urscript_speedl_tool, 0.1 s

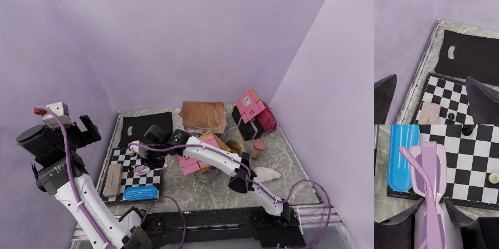R -185 650 286, -70 71 -13, -18 0 98, 24. L -404 440 332, -32 26 91, 94 0 33, 88. Camera 826, -2 78 63, 100 3 0

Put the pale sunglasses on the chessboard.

speedl(in_tool([-0.037, 0.012, 0.121, 0.02, 0.04, 0.00]), a=5) # right
rq_move(204) # right
speedl(in_tool([0.000, 0.000, 0.000, 0.00, 0.00, 0.00]), a=5) # left
rq_move(1) # left
